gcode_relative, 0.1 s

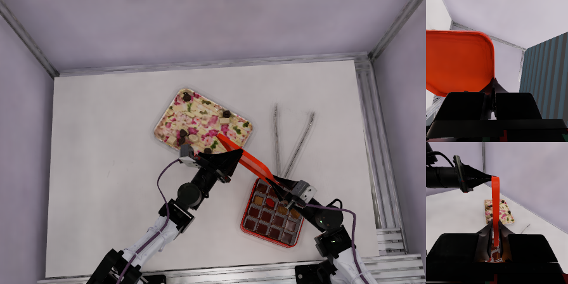R 274 -124 255, 70 71 7, 70 -70 12, 13. L 341 -30 309, 79 -61 7, 16 31 94, 2. Camera 32 60 1455, 29 -2 -96, -7 -100 0

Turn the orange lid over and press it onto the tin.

T1 G91 G1 X-0.4 Y0.3 Z-0.1 A0.0 B0.0 C0.0 S0.0
T2 G91 G1 X0.0 Y0.0 Z0.0 A0.0 B0.0 C0.0 S0.0
